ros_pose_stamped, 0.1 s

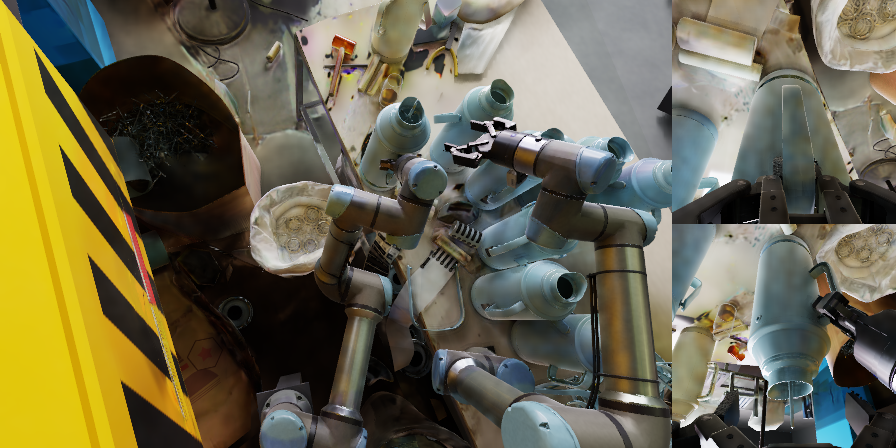R 612 -218 1015, 65 37 -67, -49 87 0, 87. L 638 -125 827, 49 -13 -86, 26 97 1, 22. Camera 267 214 1782, 23 -13 -96, -19 -98 9
right_pose: {position: {x: 0.6117, y: -0.2181, z: 1.0146}, orientation: {x: -0.232, y: 0.884, z: 0.105, w: 0.393}}
right_gripper: {position: 0.0875}
left_pose: {position: {x: 0.6378, y: -0.1249, z: 0.8272}, orientation: {x: 0.128, y: 0.956, z: -0.032, w: 0.262}}
left_gripper: {position: 0.0222}

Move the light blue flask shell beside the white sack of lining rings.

right_pose: {position: {x: 0.6117, y: -0.2181, z: 1.0146}, orientation: {x: -0.233, y: 0.883, z: 0.105, w: 0.393}}
left_pose: {position: {x: 0.6381, y: -0.1245, z: 0.8269}, orientation: {x: 0.128, y: 0.957, z: -0.034, w: 0.258}}
left_gripper: {position: 0.0632}
